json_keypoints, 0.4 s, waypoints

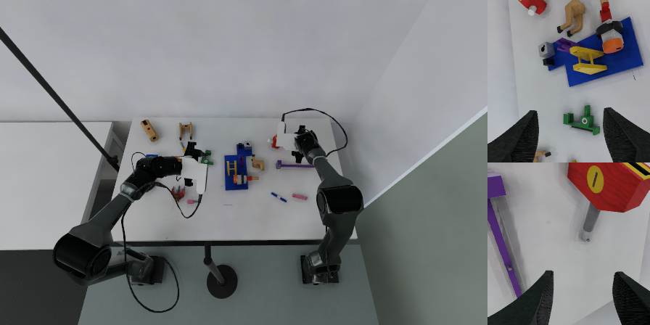R 455 -271 124, 50 -9 -86, 86 -10 51, 48. L 315 96 221, 51 -48 -71, -78 10 -62, 53. Camera -120 -36 980, 50 -1 -87, 0 -100 1
{"right": {"points": [394.6, -259.5, 227.4, 425.5, -267.6, 106.8, 483.9, -274.2, 141.5]}, "left": {"points": [254.1, 153.9, 307.2, 286.8, 99.9, 198.8, 343.6, 92.6, 244.2]}}

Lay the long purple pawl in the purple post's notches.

{"right": {"points": [401.4, -247.8, 209.2, 375.5, -237.0, 87.6, 443.9, -234.9, 92.6]}, "left": {"points": [254.1, 153.9, 307.2, 286.7, 100.1, 198.6, 343.6, 92.7, 244.1]}}
